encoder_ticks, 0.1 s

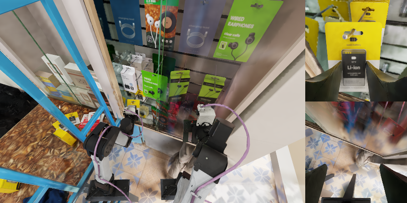R joints -34 46 74 -67 -28 -20, 190 -242 303, 83 2 -56, 1 -100 -1, 87. L joints -20 111 34 80 -16 5, 456 90 114, 100 -6 5, -6 -100 -7, 39. Camera -82 -61 866, 62 1 -78, -1 -100 -3
1664,2567,2887,1284,1725,1818,87,1821,3314,2435,2962,1863,2102,39

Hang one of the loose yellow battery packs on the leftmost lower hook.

1664,2567,2887,1284,1725,1818,87,1823,3334,2451,2970,1871,2085,0
